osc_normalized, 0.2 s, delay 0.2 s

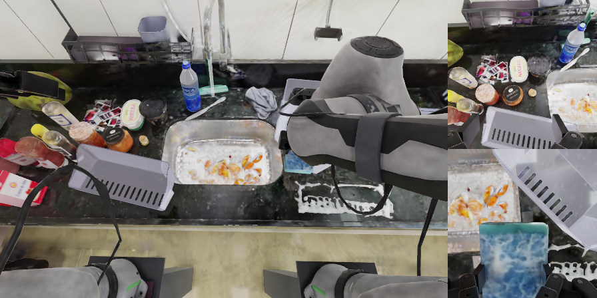R 353 -204 320, 1 2 -100, -7 -100 -2, 66. L 351 362 563, 51 1 -86, -3 -100 -2, 88. Camera 74 -3 863, 47 2 -88, 2 -100 -1

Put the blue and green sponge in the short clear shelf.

[0.125, -0.104, 0.000, 0.000, -0.006, -0.232, 0.40, 0.000, 0.000, 0.000, 0.000, 0.000, 0.000, -1.00]
